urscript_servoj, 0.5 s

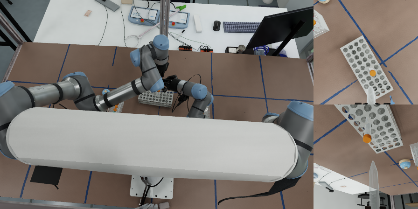R joints 34 -58 102 -38 93 203, 510 -12 293, 49 68 -55, -81 58 0, 15. L joints -43 -159 -88 -61 -119 -112, 519 -2 322, 0 0 -100, 81 -58 0, 35. Camera -151 -27 1394, 42 3 -91, 7 -100 0
servoj([0.5895, -1.0060, 1.7761, -0.6688, 1.6287, 3.5454]) # right
rq_move(212) # right
servoj([-0.7572, -2.7758, -1.5364, -1.0596, -2.0757, -1.9501]) # left
rq_move(152) # left

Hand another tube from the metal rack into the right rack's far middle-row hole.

servoj([0.5895, -1.0060, 1.7736, -0.6683, 1.6292, 3.5454]) # right
rq_move(255) # right
servoj([-0.7671, -2.7849, -1.5437, -1.0407, -2.0836, -1.9407]) # left
rq_move(150) # left
